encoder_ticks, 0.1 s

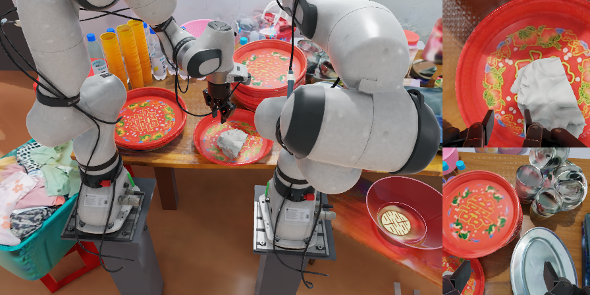R joints 0 -65 -8 -162 -6 127 -7, 352 -328 403, 51 0 -86, 4 -100 2, 89. L joints 55 -3 -105 -151 -2 152 -8, 293 -38 99, 4 1 -100, -64 -76 -3, 40. Camera -641 -126 914, 69 6 -72, 8 -100 0
2043,1307,1954,201,1982,3498,1968,89,2679,2015,858,330,2030,3782,1956,40

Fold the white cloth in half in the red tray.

2043,1307,1954,201,1982,3498,1968,89,2786,2214,785,321,2310,3682,1734,54
